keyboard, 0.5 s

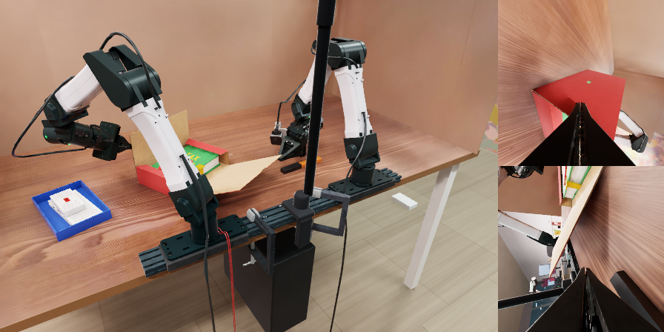R 102 508 954, -66 34 -67, 18 94 30, 0. L -354 444 901, 47 55 69, 24 -83 50, 0. Camera 565, 0 49 87, 100 0 0

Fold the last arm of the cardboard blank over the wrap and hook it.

L> d43 f10 s24
